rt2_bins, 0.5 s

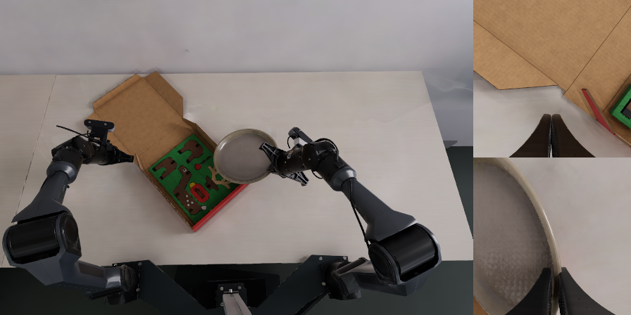R 299 -124 133, 19 34 -92, -55 -74 -39, 5. L 367 353 98, 35 -8 -93, -21 -98 0, 0. Camera 7 -11 956, 37 -1 -93, -2 -100 0

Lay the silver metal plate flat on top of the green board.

0 123 177 133 128 127 152 255 128 128 128 128 128 128 255
